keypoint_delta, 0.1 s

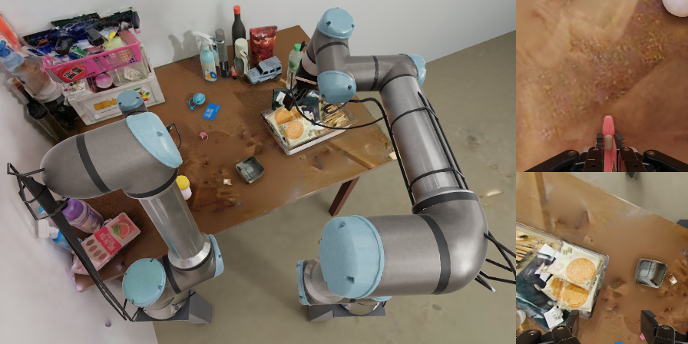R 113 717 654, -18 97 17, -69 0 -73, 68. L -396 1024 659, 0 100 0, -45 0 -89, 13. Camera 1055, 0 87 49, 100 0 0

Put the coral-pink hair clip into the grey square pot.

R500500500500500500500500500 L499487501506499511495499489
